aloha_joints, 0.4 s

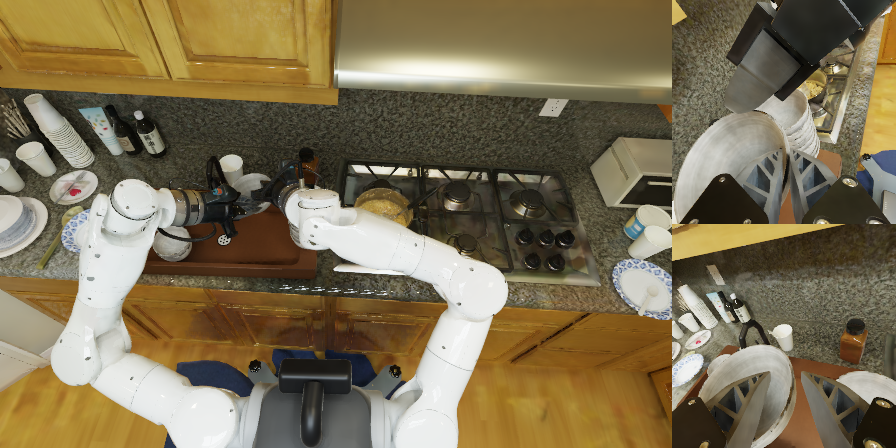R joints 37 -69 2 -92 161 20 -60, 521 131 409, 74 44 -51, 37 -90 -24, 25. L joints -8 -22 -37 -94 -35 51 -78, 471 164 373, 49 -65 -58, -87 -38 -30, 5. Camera -81 -24 1113, 56 -1 -83, 2 -100 2
[-0.140, -0.386, -0.638, -1.646, -0.615, 0.889, -1.355, 0.06, 0.641, -1.202, 0.039, -1.605, 2.808, 0.345, -1.044, 0.30]

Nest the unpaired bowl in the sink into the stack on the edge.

[-0.140, -0.386, -0.638, -1.646, -0.615, 0.889, -1.355, 0.00, 0.601, -1.235, 0.013, -1.579, 2.765, 0.333, -1.016, 0.30]
